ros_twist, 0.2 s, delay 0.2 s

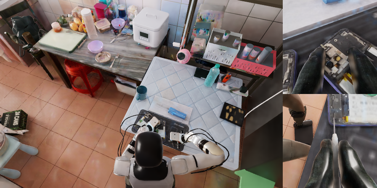R 199 -152 55, 17 60 -78, 99 -12 12, 7. L 338 -79 36, 55 -70 -46, -79 -61 0, 27. Camera -160 27 1158, 55 1 -83, -1 -100 -2

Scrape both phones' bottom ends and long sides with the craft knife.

right_twist: {linear: {x: 0.031, y: -0.009, z: -0.002}, angular: {x: 0.00, y: 0.00, z: 0.00}}
right_gripper: {position: 0.000}
left_twist: {linear: {x: -0.002, y: -0.003, z: 0.004}, angular: {x: 0.00, y: 0.00, z: 0.00}}
left_gripper: {position: 0.026}
